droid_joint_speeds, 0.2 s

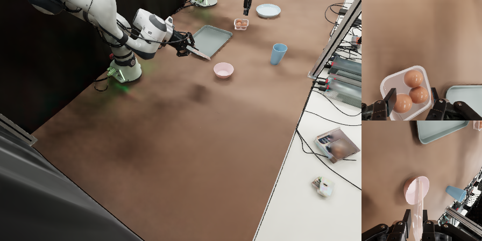R joints -108 40 106 -160 -154 177 -14, 375 -346 199, 56 50 -66, 17 71 69, 20. L joints -22 2 -3 -152 -81 159 46, 411 318 99, 18 -48 -86, 4 -87 49, 57. Camera 853 -1124 863, -36 44 -82, 83 55 -8

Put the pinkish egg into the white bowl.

[-0.49, -0.03, 0.02, 0.02, -0.01, 0.33, -0.27, 1.00, 0.00, 0.00, 0.00, 0.00, 0.00, 0.00, 0.00, 0.35]
